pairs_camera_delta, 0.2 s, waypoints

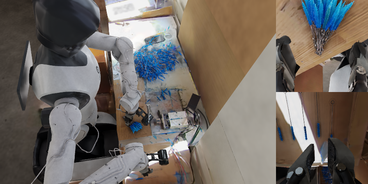R 48 391 1040, 26 50 83, 14 83 -54, 19. L -38 169 1243, 0 55 83, -55 70 -46, 81. Camera 1202, 0 -55 -84

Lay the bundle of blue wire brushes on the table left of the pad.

R: position x=+0 y=+0 z=+0 grip=+1 | L: position x=+2 y=+3 z=+7 rotation rx=+0.3 ry=+0.3 rz=-0.2 grip=-1
